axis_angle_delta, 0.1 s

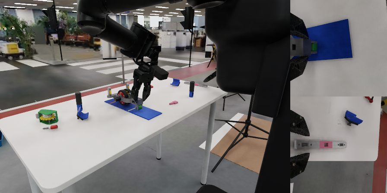R 384 -610 43, 70 9 -71, 13 -99 0, 40. L 408 23 61, 23 -2 -97, 10 99 1, 40. Camera -232 644 403, 65 -68 -34, -72 -70 0

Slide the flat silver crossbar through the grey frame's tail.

right position: -2.6 -0.3 0.9; gripper: 4.0
left position: -1.8 -0.4 -0.2; rotation: 0.04 -0.46 0.89 2.2; gripper: 0.0
